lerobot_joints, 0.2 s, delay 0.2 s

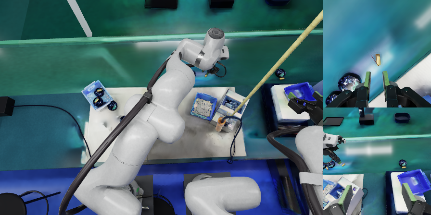R joints 2 -56 -58 -154 -2 155 -53, 351 -542 380, 83 1 -56, 1 -100 -1, 91. L joints -33 58 -4 -61 2 122 9, 637 -265 61, 2 -6 -100, -68 -73 3, 26. Camera 63 -5 1114, 33 0 -95, -3 -100 -2
{"right_j1.pos": 2.5, "right_j2.pos": -56.2, "right_j3.pos": -58.4, "right_j4.pos": -153.9, "right_j5.pos": -1.9, "right_j6.pos": 155.1, "right_j7.pos": -52.7, "right_grip.pos": 100, "left_j1.pos": -32.7, "left_j2.pos": 58.1, "left_j3.pos": -4.4, "left_j4.pos": -61.2, "left_j5.pos": 2.0, "left_j6.pos": 122.3, "left_j7.pos": 8.7, "left_grip.pos": 29}

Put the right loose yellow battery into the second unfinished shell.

{"right_j1.pos": 2.5, "right_j2.pos": -56.2, "right_j3.pos": -58.4, "right_j4.pos": -153.9, "right_j5.pos": -1.9, "right_j6.pos": 155.1, "right_j7.pos": -52.7, "right_grip.pos": 100, "left_j1.pos": -34.8, "left_j2.pos": 63.1, "left_j3.pos": -3.3, "left_j4.pos": -53.2, "left_j5.pos": 3.2, "left_j6.pos": 119.4, "left_j7.pos": 7.2, "left_grip.pos": 28}
